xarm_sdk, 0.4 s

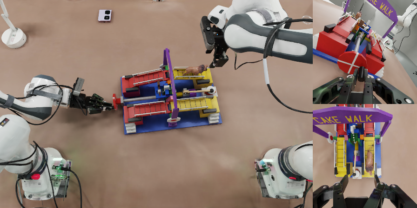R 393 -198 265, -7 18 -98, 99 14 -4, 66. L 253 251 63, -9 -94 -34, -84 -11 53, 17. Camera -94 15 1027, 35 1 -94, 1 -100 -1
right.set_servo_cartesian([392.9, -198.1, 265.5, -177.6, -10.8, 97.8])
right.set_gripper_position(658)
left.set_servo_cartesian([253.4, 250.8, 63.2, 122.8, -51.3, -32.2])
left.set_gripper_position(168)

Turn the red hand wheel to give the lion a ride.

right.set_gripper_position(654)
left.set_gripper_position(414)
